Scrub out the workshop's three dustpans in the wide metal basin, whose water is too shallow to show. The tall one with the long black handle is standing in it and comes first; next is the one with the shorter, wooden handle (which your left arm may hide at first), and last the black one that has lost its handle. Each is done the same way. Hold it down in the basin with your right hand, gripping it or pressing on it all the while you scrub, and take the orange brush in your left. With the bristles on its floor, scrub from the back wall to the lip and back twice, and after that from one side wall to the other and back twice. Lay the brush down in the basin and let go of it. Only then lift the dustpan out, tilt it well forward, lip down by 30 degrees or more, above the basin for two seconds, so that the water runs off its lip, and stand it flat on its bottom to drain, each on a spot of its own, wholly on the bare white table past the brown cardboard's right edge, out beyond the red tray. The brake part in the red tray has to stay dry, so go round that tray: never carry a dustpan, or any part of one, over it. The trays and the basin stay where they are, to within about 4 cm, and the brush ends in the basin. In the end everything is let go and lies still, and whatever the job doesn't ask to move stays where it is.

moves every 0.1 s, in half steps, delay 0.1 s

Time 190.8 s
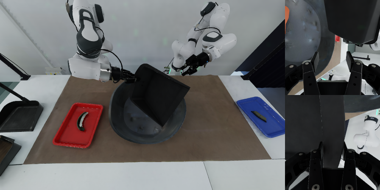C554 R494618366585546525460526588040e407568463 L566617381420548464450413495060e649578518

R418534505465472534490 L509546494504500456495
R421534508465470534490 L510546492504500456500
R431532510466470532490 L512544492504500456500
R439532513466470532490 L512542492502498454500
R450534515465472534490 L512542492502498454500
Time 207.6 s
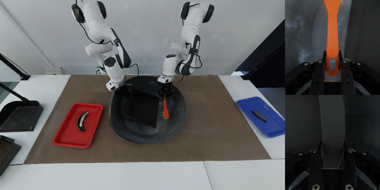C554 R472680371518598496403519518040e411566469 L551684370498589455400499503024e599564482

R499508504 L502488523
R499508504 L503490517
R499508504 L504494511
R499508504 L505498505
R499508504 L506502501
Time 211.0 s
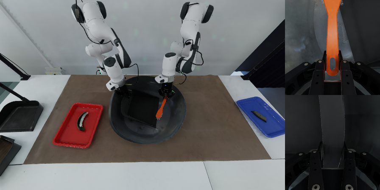C554 R472680371518598496403519518040e411566469 L550676363506594466419524553024e596565479

R499508504 L461500448518552477490e465522439
R499508504 L458500452520554479490e465524439
R499508504 L457500456520556479490e465526439
R499508504 L455502457520556481490e465526439
R499508504 L455502459521558484490e464528440
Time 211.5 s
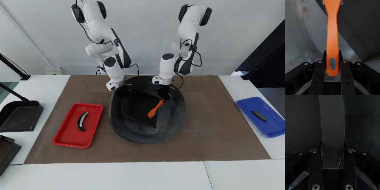C554 R472680371518598496403519518040e411566469 L545674360507596474444525579024e593567474

R499508504 L452504463523558486490e464530440
R499508504 L449504466523558488490e464530440
R499508504 L449504468520556490490e466530443
R499508504 L446504472520556493490e468532443
R499508504 L448504474519554495490e469532446
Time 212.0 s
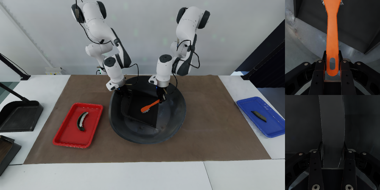C554 R472680371518598496403519518040e411566469 L537671358505599486484515598024e589570468

R499508504 L449504476519552497490e471532448
R499508504 L453504477516548499490e471532450
R499508504 L455506479516546499490e472530452
R499508504 L457508480514542501490e474530454
R499508504 L461508481512536500490e476530455
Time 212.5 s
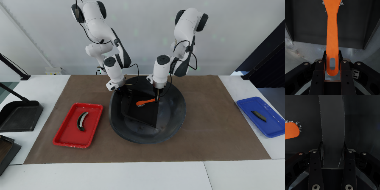C554 R472680371518598496403519518040e411566469 L529669359501600495516505599024e586572464

R499508504 L465510481510530500490e477528459
R499508504 L469510480510526502490e481526462
R499508504 L475512481508518501490e482524464
R499508504 L482514478506512501490e486522467
R499508504 L488516479504506499490e487520471
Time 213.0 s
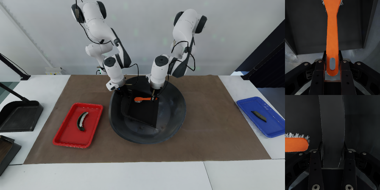C554 R472680371518598496403519518040e411566469 L525669359499600499532501595024e585574462

R499508504 L491516480
R499508504 L494516479
R499508504 L494516479
R499508504 L494516479
R499508504 L494516479
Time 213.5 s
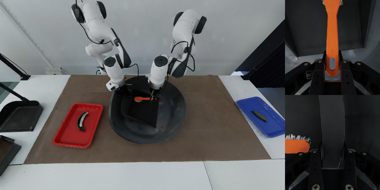C554 R472680371518598496403519518040e411566469 L525669359500600499533501594024e584574461

R499508504 L494516479
R499508504 L495514481
R499508504 L497512483
R499508504 L499508486
R499508504 L499508486
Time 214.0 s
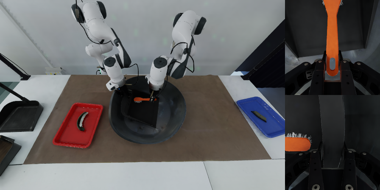C554 R472680371518598496403519518040e411566469 L525670359500600500533500594024e584575460

R499508504 L499508486
R499508504 L498508487
R499508504 L500508488
R499508504 L500506490
R499508504 L500506490
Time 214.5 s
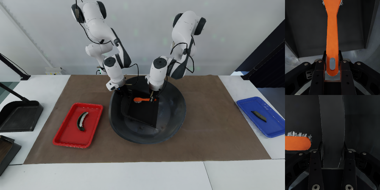C554 R472680371518598496403519518040e411566469 L524670358500600500533500594024e583576460

R499508504 L502506490
R499508504 L502506490
R499508504 L502506490
R499508504 L502506490
R499508504 L502506490
R499508504 L499506492
R499508504 L499504494
R499508504 L499502496
R499508504
R499508504
